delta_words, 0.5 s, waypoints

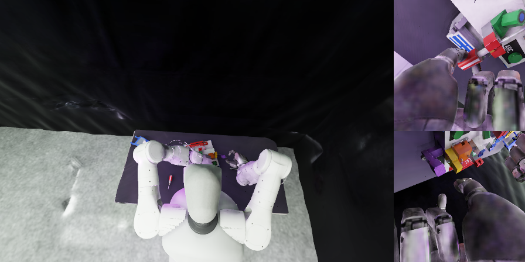R 247 1174 529, -57 71 42, -58 2 -81, 26, tips -39 -77 198, -35 -109 197, -18 -75 99, 1 -78 91, 19 -87 80. L 93 1229 451, 0 100 3, 97 -1 25, 16, tips -40 84 194, -40 109 195, -17 75 101, 3 76 93, 21 82 84. Camera 1324, 2 85 53, 100 -2 0

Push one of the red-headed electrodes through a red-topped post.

R right 0 tipaway 0 open 1t500500500 L left 1 away 5 tipaway 0 close 4t500500500i500500500
